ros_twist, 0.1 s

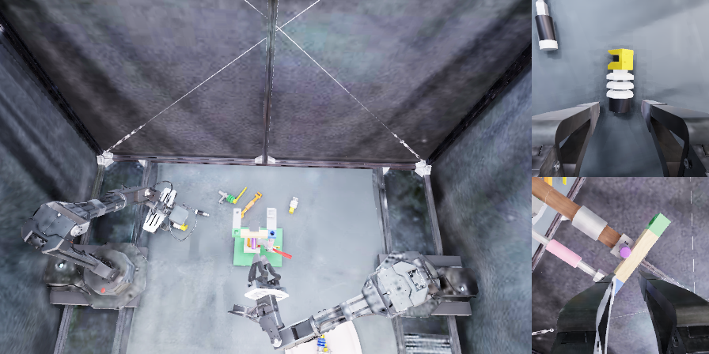R 22 12 223, 95 26 -16, -3 59 80, 21. L 188 316 19, -9 -25 -96, -94 35 0, 40. Camera -214 17 1256, 43 -1 -90, 2 -100 3

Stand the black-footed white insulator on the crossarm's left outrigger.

right_twist: {linear: {x: 0.000, y: 0.000, z: 0.000}, angular: {x: 0.00, y: 0.00, z: 0.00}}
right_gripper: {position: 0.021}
left_twist: {linear: {x: 0.002, y: -0.007, z: -0.001}, angular: {x: -0.01, y: -0.01, z: -0.05}}
left_gripper: {position: 0.000}
